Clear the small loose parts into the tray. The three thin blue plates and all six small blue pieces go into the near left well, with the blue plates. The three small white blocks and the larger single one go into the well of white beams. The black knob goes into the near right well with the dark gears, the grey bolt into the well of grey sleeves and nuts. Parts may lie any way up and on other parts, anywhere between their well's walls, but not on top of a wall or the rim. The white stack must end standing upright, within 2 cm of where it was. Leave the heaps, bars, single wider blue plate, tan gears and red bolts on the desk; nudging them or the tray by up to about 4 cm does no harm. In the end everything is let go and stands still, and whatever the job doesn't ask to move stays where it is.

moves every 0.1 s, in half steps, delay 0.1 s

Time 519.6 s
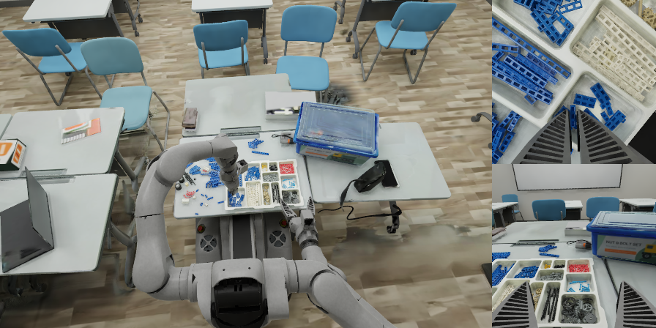C558 R549778380493537593600502506119e596726228 L477810402500600498563499422012e443669356

hold
hold
hold
L500486500
L498472501
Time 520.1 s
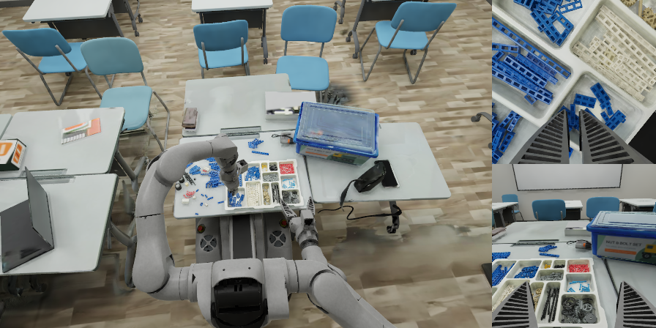C558 R549778380493537593600502506119e596726228 L477810402500600498563499422015e443669356

L486462503500498500500
L475460503500496500500
L451474509500492500500
L432488511500492500500
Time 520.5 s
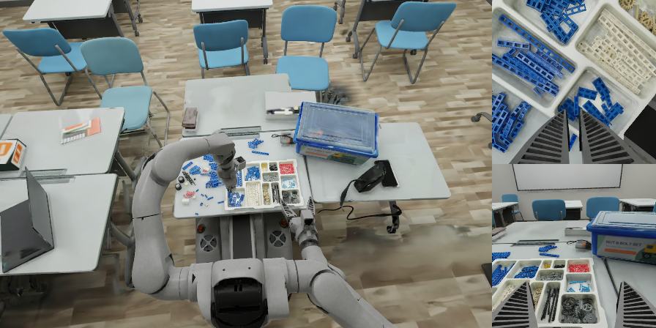C558 R549778380493537593600502506119e596726228 L474804403500600498565498424015e440665355

L449494509
L453494512503494501500e479488494
L437496517503492501500e473490495
L433494517502492499500
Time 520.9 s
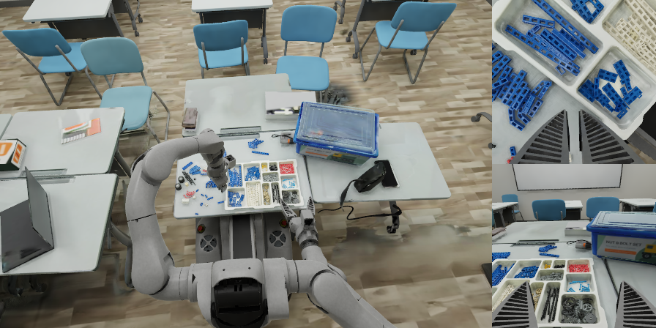C558 R549778380493537593600502506119e596726228 L462804404499600498568499427015e434663354

L428496517502494499500
L427498516500492500500
L428496517500492500500
L428496517503492501500
